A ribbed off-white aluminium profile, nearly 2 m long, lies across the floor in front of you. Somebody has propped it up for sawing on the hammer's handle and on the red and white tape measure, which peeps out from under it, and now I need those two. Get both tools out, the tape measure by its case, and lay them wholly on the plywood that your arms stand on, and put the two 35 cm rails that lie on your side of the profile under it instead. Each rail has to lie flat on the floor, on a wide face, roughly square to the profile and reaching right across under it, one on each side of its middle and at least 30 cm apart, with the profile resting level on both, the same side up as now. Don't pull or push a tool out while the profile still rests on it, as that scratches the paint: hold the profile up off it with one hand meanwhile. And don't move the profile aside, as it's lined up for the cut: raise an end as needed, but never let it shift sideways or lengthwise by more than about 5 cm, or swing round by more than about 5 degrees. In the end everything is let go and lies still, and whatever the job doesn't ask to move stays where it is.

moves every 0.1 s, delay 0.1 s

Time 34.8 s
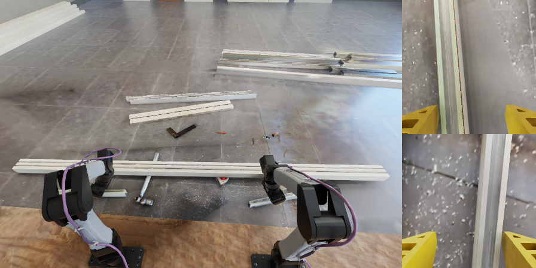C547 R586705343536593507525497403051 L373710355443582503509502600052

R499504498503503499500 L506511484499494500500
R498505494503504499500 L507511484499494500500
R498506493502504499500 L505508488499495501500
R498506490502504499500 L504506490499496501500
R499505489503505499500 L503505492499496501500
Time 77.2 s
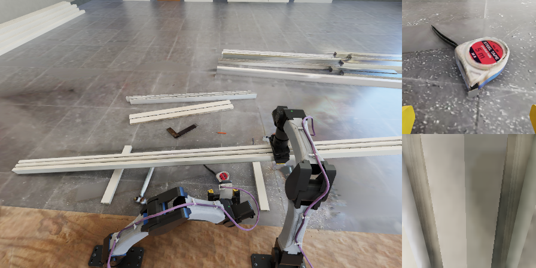C547 R585667372516599504497504400064 L525709353495543590600499506092

L502487505510497507500
L500486505510497508500
L500486505509497507500
L501487505509497507500
L501488506509497507500
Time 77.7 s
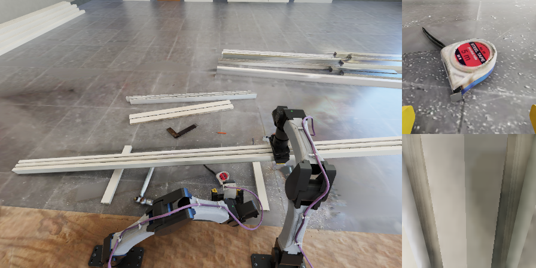C547 R585667372516599504497504400064 L529710355495540591600499506092

L498488504509497507500
L496486504508497506500
L495484504508497504500
L495483504508497504500
L495483503508497504500
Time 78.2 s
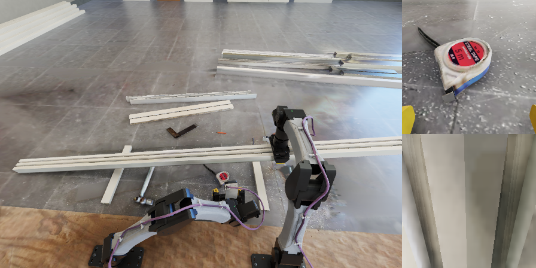C547 R585667373516599504496505400064 L531711355495540592600500506092

L494484503508497504500
L494483503508497504500
L494483503508497504500
L494484503508496504500
L494484503508496504500
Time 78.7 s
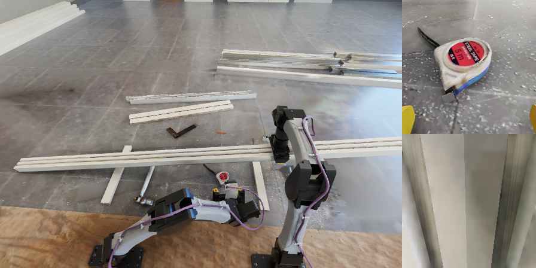C547 R585667373516599504496505400064 L531711355495540592600500506093

L494483503508496504500
L495483503508497504500
L495483503508497503500
L495483503508496503500
L494483503508496504500
L495484503508496504500
L496483503508497503500
L492480509511494505500
L488478514514491507500
L486483524514488507500
L483490532513486507500
L481497537511486507500
L481500536509488508500
L484498530508490507500
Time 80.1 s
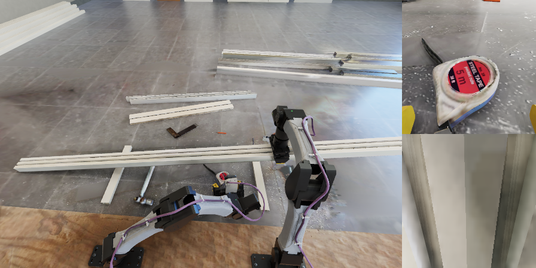C547 R585667373516599504496505400064 L529712365485534593599501516093

L489492518508493507500
L492489514508495506500
L493488513508496505500
L493489515508495505500
L493490516508495504500
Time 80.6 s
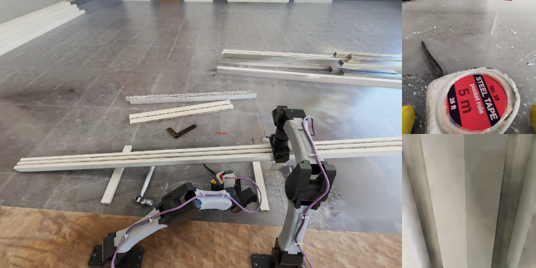C547 R585667373516599504496505400064 L527715372480534592598502520093

L494490514508495503500
L494489511508496503500
L494489510507496503500
L494490508507496503500
L492492505506497504500
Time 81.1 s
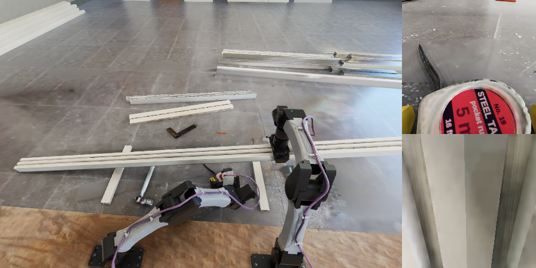C547 R585667373516599504496505400064 L526716376479533592598502522093

L492493503505497504500
L492494501505497504500
L492493501505497504500
L492493501505497504500
L492493501505497504500
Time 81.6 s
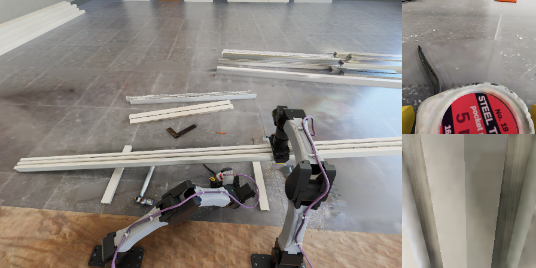C547 R585667373516599504496505400064 L526716376479533592598501522093

L493492501505497504500
L492492501505497504500
L493492501505497504500
L493492501505497504500
L493492501505497504500
L493492501505497504500
L493492501505497504500
L493492501505497504500
L493492501505497504500
L493493501504497504500
L494494501503498504500
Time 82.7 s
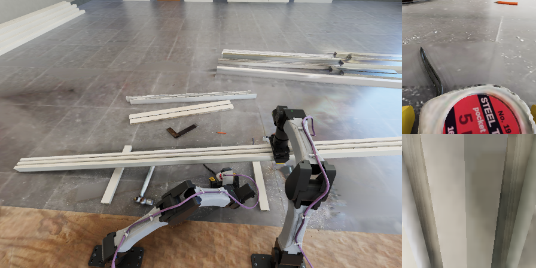C547 R585667373516599504496505400064 L525715376478531592597501523093

L496496500502499503500
L497497500
L497498500
L498497500
L498497500
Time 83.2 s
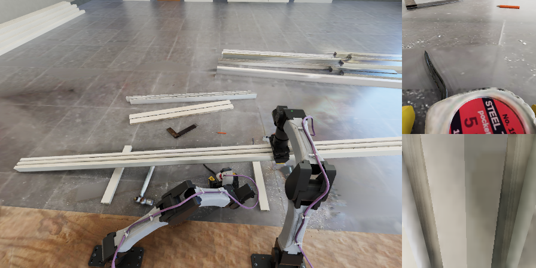C547 R585667373516599504496505400064 L525715377477529593597503523093

L498497500
L498497500
L499497500
L499496500
L499497500
L499497500
L499496500501499500460
L499496500501499500460
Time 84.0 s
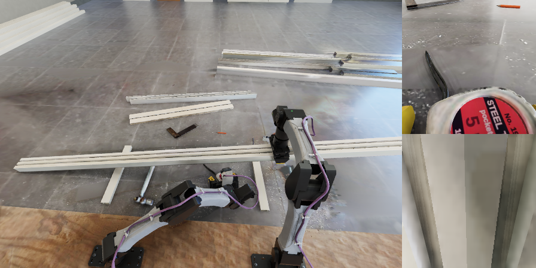C547 R585667373516599504496505400064 L524715376477529593597503523084

L499497500501499501460
L499497500500500501460
L499497500500500501460
L499497500501499500460
L504492495501501499490
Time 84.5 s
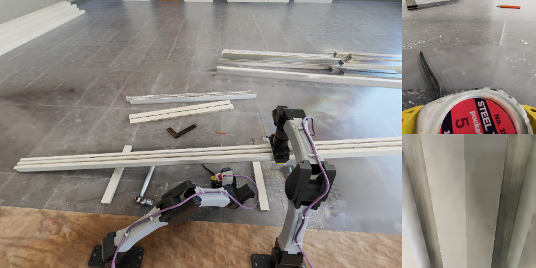C547 R585667373516599504496505400064 L524715377476529593597503524071

L509488489502503498490
L514485476501509497490
L517482466500513497490
L520477455498519497490
L523473451497522496490
L522471458497521495490
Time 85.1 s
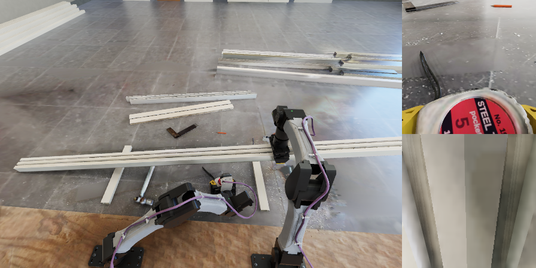C547 R585667373516599504496505400064 L524715368485528595599505515071

L520466461497522493490
L518460463498522491490
L515457467499520490490
L520455464500521488490
L521455461500522487490
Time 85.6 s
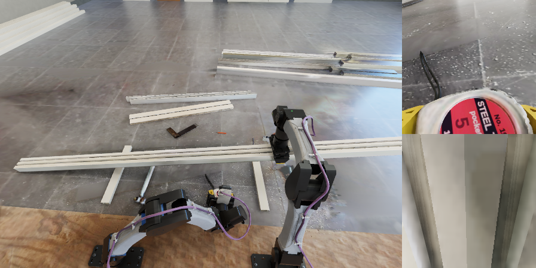C547 R585667373516599504496505400064 L522713352506534594599511490071

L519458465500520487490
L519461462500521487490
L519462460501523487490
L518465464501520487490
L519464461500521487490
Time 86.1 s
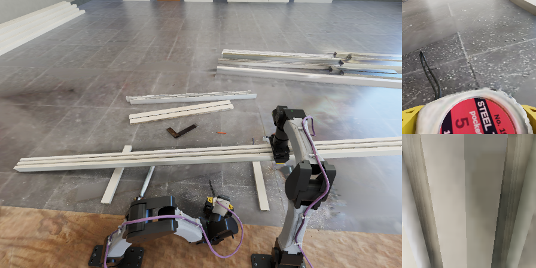C547 R585667373516599504496505400064 L521710337527537589594512467071

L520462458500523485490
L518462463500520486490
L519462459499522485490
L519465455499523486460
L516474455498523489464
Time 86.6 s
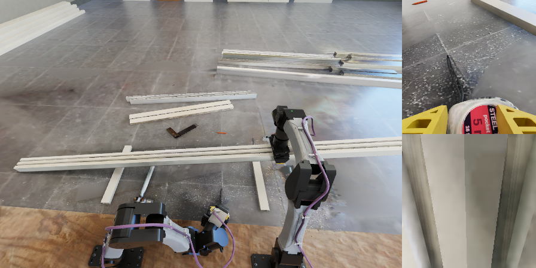C547 R585667373516599504496505400064 L521706325546535581585509448033

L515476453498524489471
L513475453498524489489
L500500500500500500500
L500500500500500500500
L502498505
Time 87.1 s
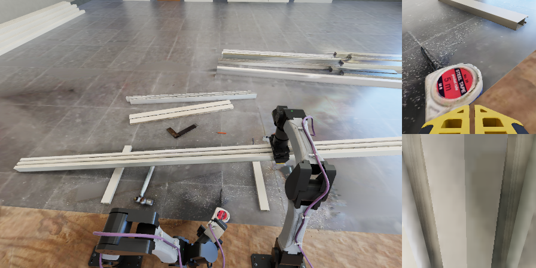C547 R585667373516599504496505400064 L520707313560536571573510433000

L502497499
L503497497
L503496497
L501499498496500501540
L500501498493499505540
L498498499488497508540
